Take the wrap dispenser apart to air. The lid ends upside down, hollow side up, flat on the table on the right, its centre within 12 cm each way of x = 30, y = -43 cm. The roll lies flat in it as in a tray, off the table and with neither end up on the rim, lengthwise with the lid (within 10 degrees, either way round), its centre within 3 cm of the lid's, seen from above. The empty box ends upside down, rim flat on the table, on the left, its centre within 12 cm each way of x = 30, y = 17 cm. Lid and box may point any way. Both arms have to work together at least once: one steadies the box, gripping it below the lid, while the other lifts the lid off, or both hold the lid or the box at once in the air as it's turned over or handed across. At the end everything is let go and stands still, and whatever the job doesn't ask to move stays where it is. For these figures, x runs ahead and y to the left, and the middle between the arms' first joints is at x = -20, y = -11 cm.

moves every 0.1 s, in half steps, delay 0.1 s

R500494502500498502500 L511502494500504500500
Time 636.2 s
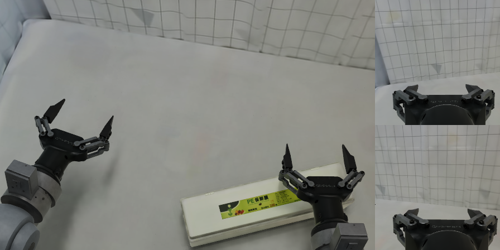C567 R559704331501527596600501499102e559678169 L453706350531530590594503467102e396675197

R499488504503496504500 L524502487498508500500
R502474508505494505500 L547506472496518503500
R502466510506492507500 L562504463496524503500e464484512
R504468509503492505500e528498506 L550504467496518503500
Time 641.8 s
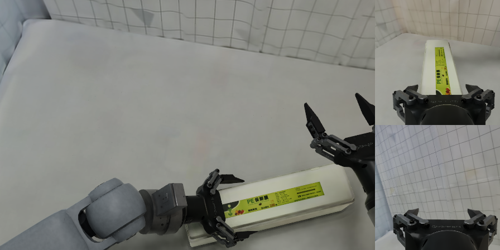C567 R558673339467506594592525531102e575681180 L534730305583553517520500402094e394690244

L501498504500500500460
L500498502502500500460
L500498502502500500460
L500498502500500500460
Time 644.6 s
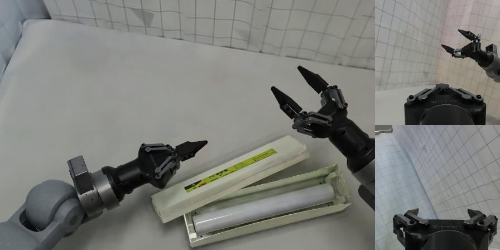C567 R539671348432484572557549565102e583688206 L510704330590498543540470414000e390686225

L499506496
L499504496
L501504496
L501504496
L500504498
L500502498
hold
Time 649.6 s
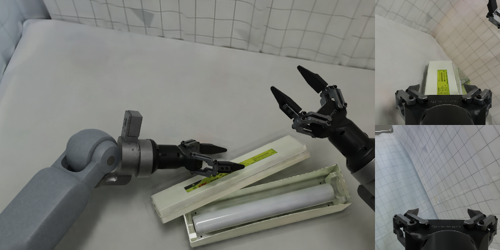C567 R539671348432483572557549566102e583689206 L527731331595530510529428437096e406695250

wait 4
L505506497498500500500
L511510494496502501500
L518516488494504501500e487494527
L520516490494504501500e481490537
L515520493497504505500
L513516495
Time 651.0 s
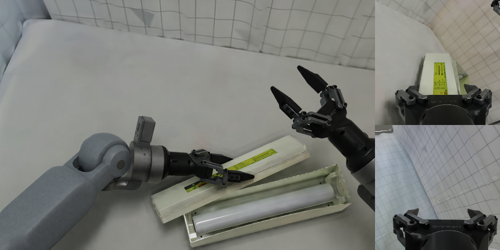C567 R539671348432483572557549566102e583689206 L533735326595531504527425440096e402693257

L507512496
L506510499498500502500e489490525
L504506501500500502460e487490525
L499506506502500502460
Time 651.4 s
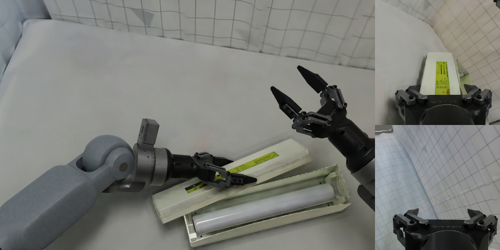C567 R539671348432483572557549566102e583689206 L534737325595532503527425440088e400692261

L501504506500500500460
L501504504500500502460
L499504504500500502460
L501504504
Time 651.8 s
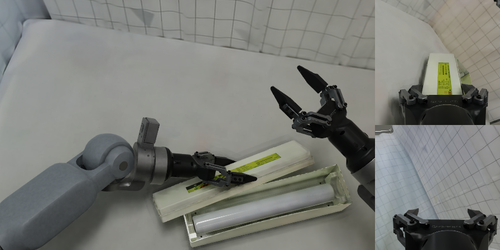C567 R539671348432483572557549566102e583689206 L534737325595532503527425440087e399691262

L500502502
hold
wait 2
Le518512478
Le538524457
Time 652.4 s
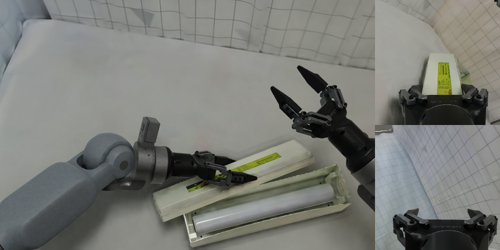C567 R539671348432483572557549566102e583689206 L534737326595532503528426439087e401692261

Le540522455
L497502496
L497502496
L497502496
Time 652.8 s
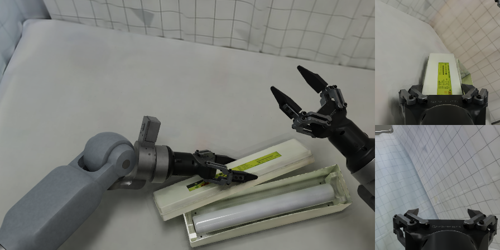C567 R539671348432483572557549566102e583689206 L534737326595532504528425439087e406695256

hold
hold
L500502498500500500514
L500502498500500500505
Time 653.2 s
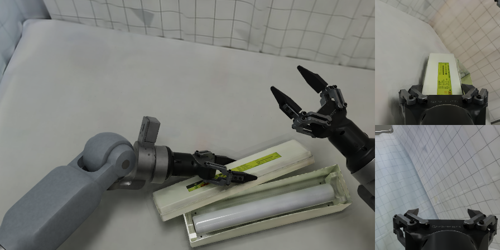C567 R539671348432483572557549566102e583689206 L534737326595532504528425439088e406695256

hold
L502494502
L502494502
L502494502
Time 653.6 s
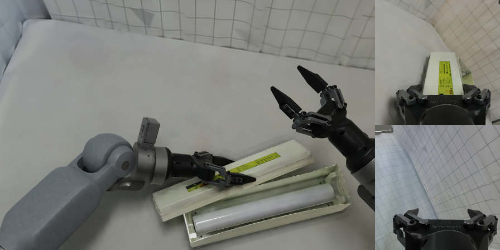C567 R539671348432483572557549566102e583689206 L534738325594533503528426439093e405694256

L504498499
L505500495502504498500
L505502493504506497500e480488531
L503504495506506499500e473484538
L500508500
L502504500
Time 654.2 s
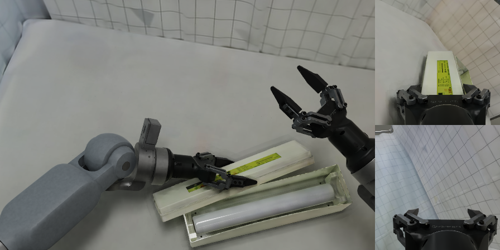C567 R539671348432483572557549566102e583689206 L535738324595531501524426437093e403693260

hold
L499502504
L499502504
L499500504
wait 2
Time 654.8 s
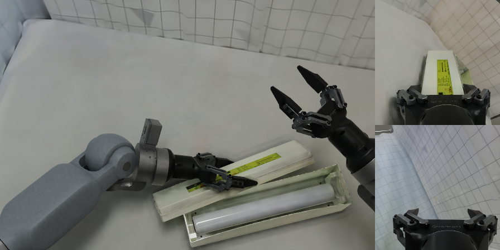C567 R539671348432483572557549566102e583689206 L535738324595531501525427437092e403693260

hold
hold
L500500500500500500460
L500500500500500500460
L500502500500500500460
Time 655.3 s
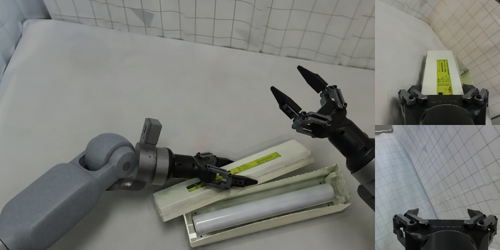C567 R539671348432483572557549566102e583689206 L535738324595531501525427437089e402693260

L500502500500500500460
L500502500500500500460
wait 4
L501496504500500498490
L502490510499500496490
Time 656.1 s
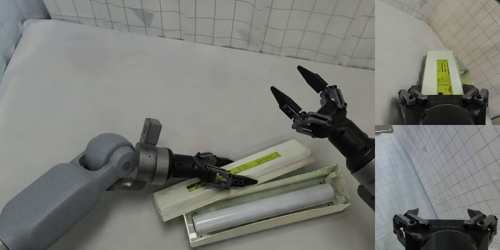C567 R539671348432483572557549566102e583689206 L535738324595531501524427437089e403693261

L507476525498496490490
L512460538499494486490e496490531
L517450543501494484490e496488540
L514456546501496485490
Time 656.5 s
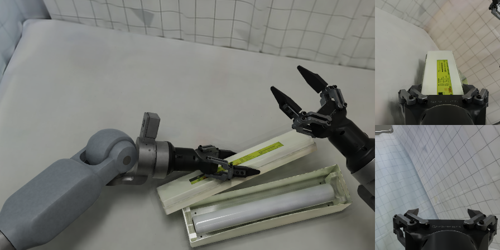C567 R539671348432483572557549566102e583689206 L536732331597523504521425438089e403692264

L513456542499496484490
L515450544500494482490
L516446546500494482490
R498500498 L515446544498494482490e510494531
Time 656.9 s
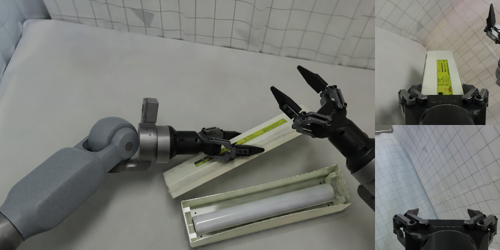C567 R539671348432483572557549566102e583689206 L539726339599515507516423438089e405692268

R491498498498496502500 L505448546500490480490e501494522
R485498497 L492456540502488481490
R475496497499494504500 L472460532502480481490
R466496495499492506500 L456454534504472479490
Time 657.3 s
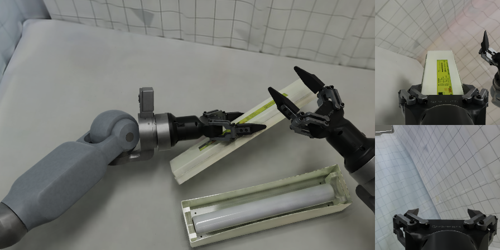C567 R537671348431483570555550566102e583689207 L538717348599502516511422439089e406691270

R460494496500490508500 L446458527504470481490
R461496498500490508500 L443454530506470480490
R475498499499492506500e504500511 L465466518505482487490
R478500501499492506500e507500513 L466466513503484487490
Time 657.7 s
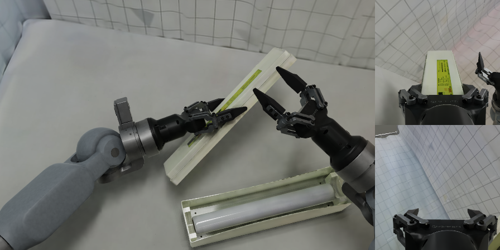C567 R529670347427479566547554570102e581690209 L527710354593489536515422439089e403693259

R474500501501492506500 L455450520503480485490
R472500502502492508500 L455454518503482487490
R472500504500492508500 L455450518503484487490
R471500506498490509500 L447446521503482487490
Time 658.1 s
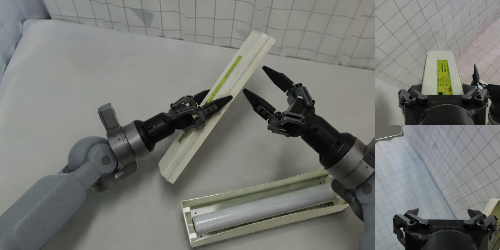C567 R524671347425475561541556572102e580691212 L519702358586480547516423439089e402693252

R468500505498490511500 L443444520503480487490
R480502504499494506500 L466460511502488491490
R480502504497492505500 L467462509504488491490
R475500505497488507500 L452452516503484487490
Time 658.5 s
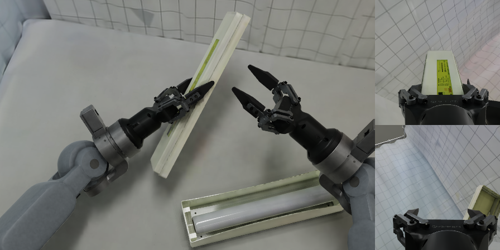C567 R520671348423472557533559574102e579692216 L510695362580474555518423439089e400693247

R467500507496486509500 L443446520503482485490
R478502504497492505500e512496520 L466460513502488491490
R478502504497490505500e517494523 L468462511502488491490
R473508506493486504500 L454452516503484487490
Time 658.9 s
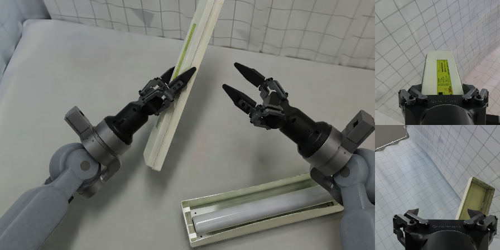C567 R514671349420469552524562575102e579693222 L501688365572469562519423439089e400693242

R465506509491484506500 L443444520503482487490
R477502507497490505500 L466462511502488491490
R475504507497490505500 L465460509504488491490e512504479
R469508510495484507500e513492542 L454454516503484487490
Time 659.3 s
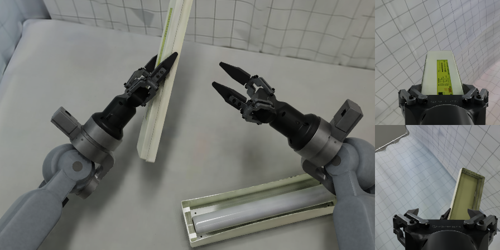C567 R509672350417469546516565574102e580693227 L494681368564463568520423440089e400693239

R462506512493482508500e513490554 L441444520503480487490
R477510509494490501500 L464462512502488491490
R473510508495486503500 L463462510504490491490
R462510512493480506500 L452454514503484487490
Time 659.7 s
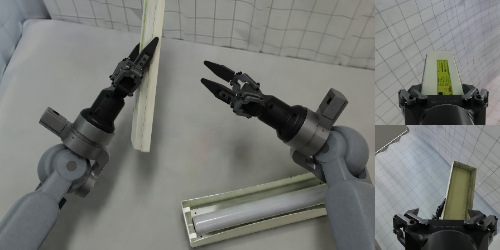C567 R504673351414467539506569572102e581691235 L485674371554459573521423440089e403694235

R457510517493480506500e501488565 L446446515503482487490
R453514518493478504500e503482573 L461458510504488489490e499498496
R450520516492476502500 L469468508503492493490e492498502
R459514517492482502500 L482478504503494495490
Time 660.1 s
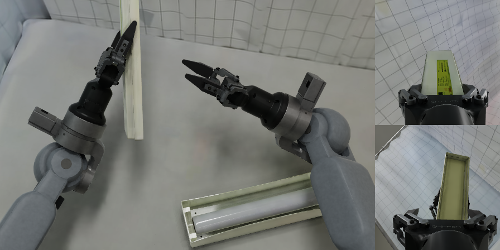C567 R493675354410464525490573568102e580689248 L476667374543454577522422441089e404694234

R466512515492484502500 L490482502
R472510512494486501500e507474556 L498490498
R474508512496488499500e515470552 L498490498e485496505
R479514506497488495500 L498490498e485494507
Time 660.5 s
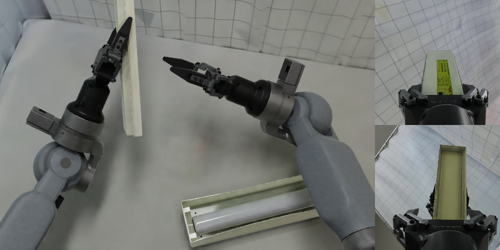C567 R488676356409464519483575564102e578686258 L475666375541453578523422441089e404694234

R487510507496492499500 L500490500
R487506505496494501500 L500492500
R486506503498494498500e510478531 L498492500
R487504505498492498500e516472536 L498494500
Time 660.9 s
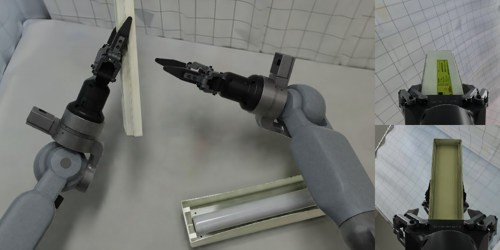C567 R484678357408464514480577561102e578684264 L475665375541452578522423441089e402694234

R489510504497492496500
R493508504
R494502501
Re508488511
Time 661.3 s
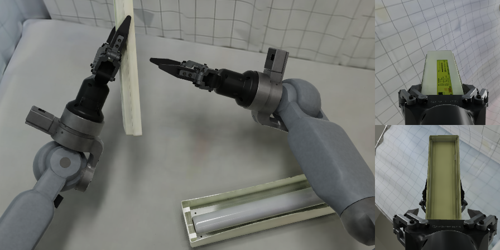C567 R482678358407465511478578559102e579680269 L474665375541452578522423441089e402694235

Re510488510
R502504500
hold
hold
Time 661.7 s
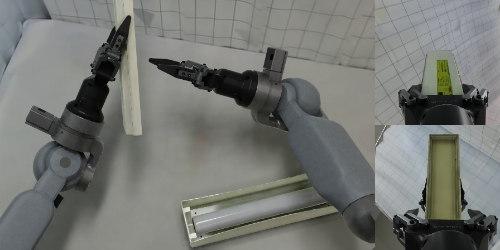C567 R482678358407466511478578559102e580679269 L474665375541452578522423441089e402694235

hold
hold
hold
hold
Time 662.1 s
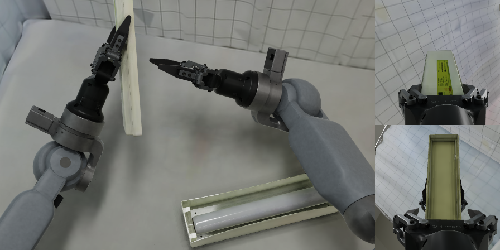C567 R482679358407465511478578559102e580679269 L474665375541452578522423441089e402694235

R492498502
R484498503
R468492505
R462490506e494488522
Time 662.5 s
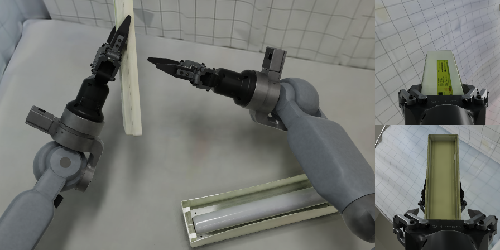C567 R481678359407466511479578559102e579679270 L474665375541452578522423441089e402694235

R468490503502498500500e501484522
R473496499
R478494504
R480492502
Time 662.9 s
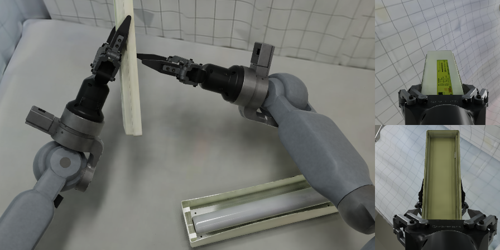C567 R475677359406466511479577560102e579677273 L474665375541452578522423441089e402694235

R484492503
R490494502e507486513
R488492502e508482517
R486498501
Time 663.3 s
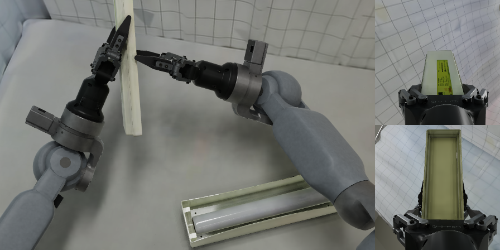C567 R472675360407466511478577559102e578676275 L474665375541452578522423441089e402694235

R490498500
R492496500
R492496500
R494496499500500500460e504490509
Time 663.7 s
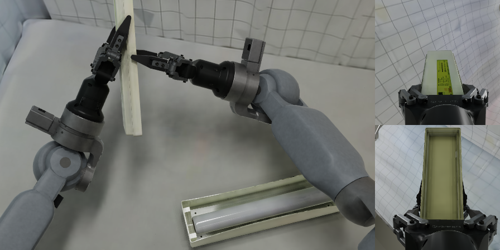C567 R471675361406466511479578559102e578675276 L474665375541452578522423441089e402694235

R496496499500500500460e504490509
R498502498500498500460
R498504500500498500460
R498504500500500500460
